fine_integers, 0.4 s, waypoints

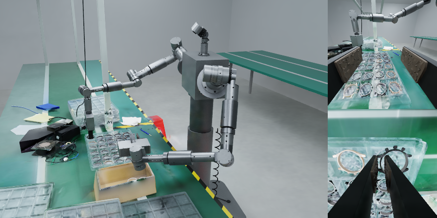R 693 -164 25, 0 0 -100, 15 -99 0, 9. L 466 193 173, 6 -100 0, -100 -6 0, 66. Base. Head -15 52. Camera 552 1595 837, -17 -92 -34, -98 18 0
69332,-16446,2507,31315,2355,63,945,46618,19270,17251,12550,-11812,12496,6608,0,0,0,-2611,9072

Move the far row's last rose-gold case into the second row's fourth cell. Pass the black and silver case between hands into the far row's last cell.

69409,-16534,1915,31293,2368,73,0,46633,19248,17250,12557,-11818,12507,6519,0,0,1,-2606,9063
